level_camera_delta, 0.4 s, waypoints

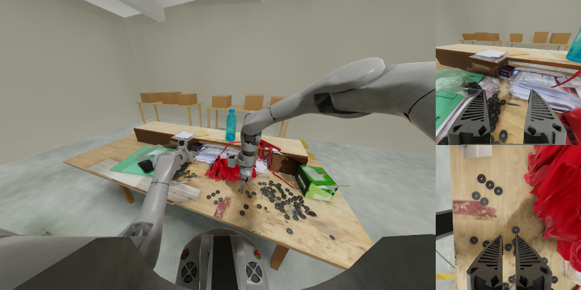R 140 541 497, 0 100 1, 33 0 94, 34. L -203 462 752, 0 45 89, 100 0 0, 119. Base. Camera 585, 0 46 89, 100 0 0

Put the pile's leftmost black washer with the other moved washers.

R495509524500500500501 L500500500500500500500 B500500500
